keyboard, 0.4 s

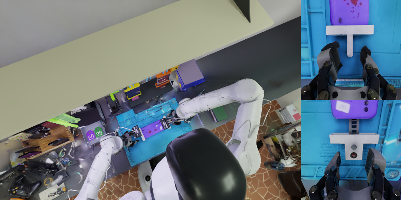R 143 1200 190, -27 95 -13, -42 0 91, 55. L -101 1197 75, 52 82 25, 43 0 -90, 40. Camera 1228, 0 96 27, 100 0 0

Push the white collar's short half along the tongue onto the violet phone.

R> f4 w1 x33 L> d4 f9 w2 x40
